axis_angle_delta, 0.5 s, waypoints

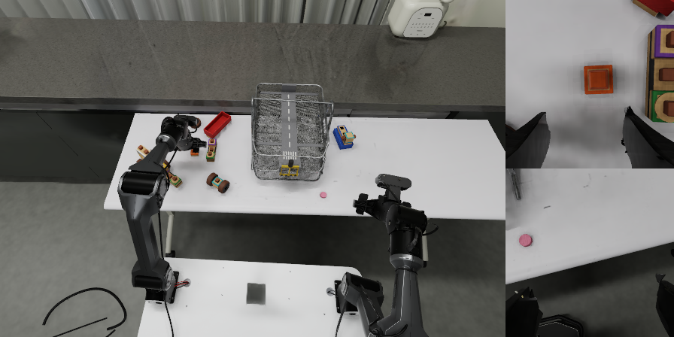R 214 -340 202, 54 -12 -83, -20 -98 1, 87. L 476 282 84, 32 7 -94, 1 -100 -8, 53. Camera -130 -2 938, 52 3 -85, 5 -100 -1

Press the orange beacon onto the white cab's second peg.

right position: 0.0 0.0 0.0; rotation: 0.64 -0.54 0.55 0.5; gripper: 8.8
left position: 2.2 -0.8 -0.1; rotation: -0.53 -0.76 0.37 8.2; gripper: 5.4
